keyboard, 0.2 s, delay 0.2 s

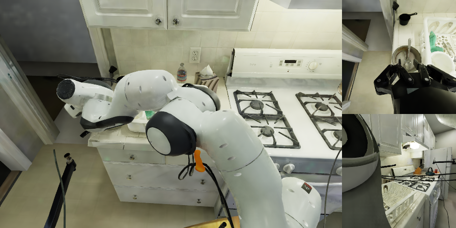R -350 680 731, 0 79 61, 100 2 -2, 49. Camera 837, 0 71 71, 100 0 0

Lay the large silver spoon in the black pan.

-
